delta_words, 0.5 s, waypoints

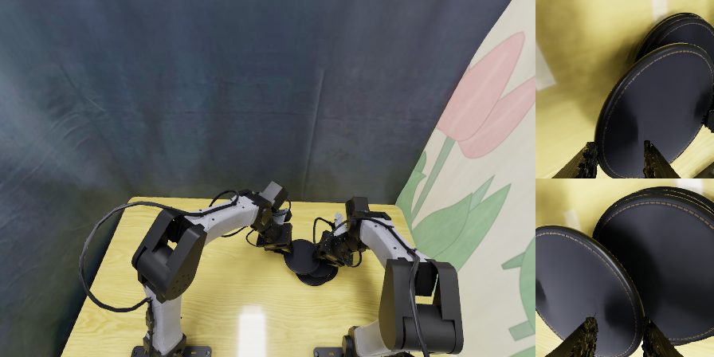R 163 748 371, -46 88 12, 85 47 -24, 30. L 65 743 392, 48 87 -9, 86 -49 -17, 30. Camera 816, 1 74 68, 100 -1 0

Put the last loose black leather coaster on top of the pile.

R right 34 away 6 tipaway 3 cw 1 tipleft 5 open 1 L right 64 down 6 away 6 tipnear 2 cw 7 tipright 3 close 1
